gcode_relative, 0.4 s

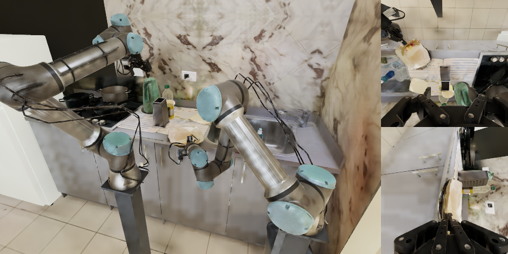R 330 168 42, 83 42 -37, 33 16 93, 3. L 376 452 412, 44 2 -90, -1 100 2, 87. Camera -630 -124 705, 84 25 -48, 28 -96 0

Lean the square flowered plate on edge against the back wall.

T1 G91 G1 X0.7 Y0.4 Z16.0 A-1.9 B3.4 C0.0 S0.0
